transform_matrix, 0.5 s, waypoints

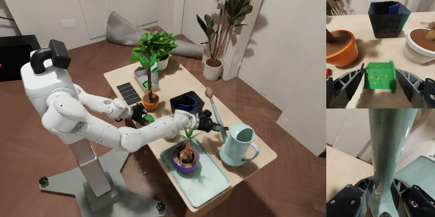R 703 -363 140, 84 -50 -23, -23 -70 68, 28. L 399 -26 42, 72 -2 -69, -4 -100 0, 68. Camera 83 -829 1082, 31 59 -74, 89 -46 0
right matrix: 0.499 -0.228 0.836 0.703 0.516 -0.697 -0.498 -0.363 0.696 0.680 -0.231 0.140; gripper: 0.028
left matrix: 0.694 -0.035 0.719 0.399 -0.025 -0.999 -0.025 -0.026 0.720 -0.001 -0.694 0.042; gripper: 0.068

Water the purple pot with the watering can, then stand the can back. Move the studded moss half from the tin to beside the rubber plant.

right matrix: 0.500 -0.231 0.835 0.705 0.515 -0.695 -0.501 -0.363 0.696 0.680 -0.228 0.147; gripper: 0.000
left matrix: 0.697 -0.041 0.716 0.400 -0.030 -0.999 -0.028 -0.025 0.716 -0.002 -0.698 0.040; gripper: 0.081
